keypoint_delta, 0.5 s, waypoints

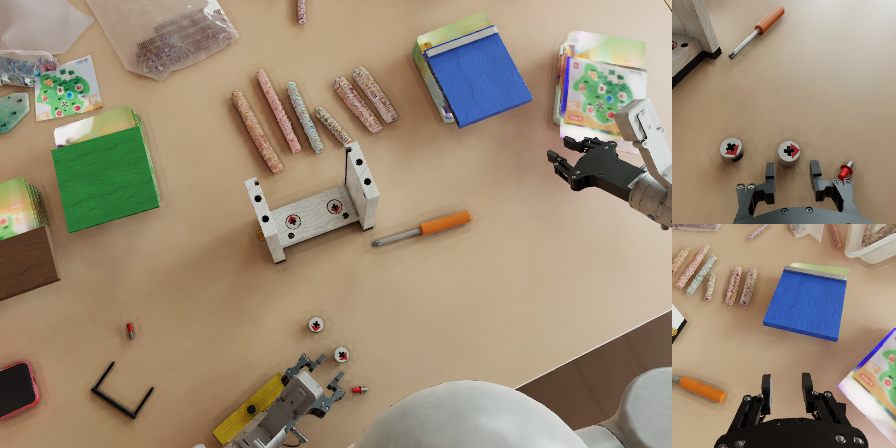R 347 932 389, -54 55 64, 76 0 65, 28. L -15 1088 74, 58 52 63, 73 0 -68, 32. Camera 1126, 0 96 28, 100 0 0

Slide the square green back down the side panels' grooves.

R500500500497500497503500503 L448497505483441555493458522
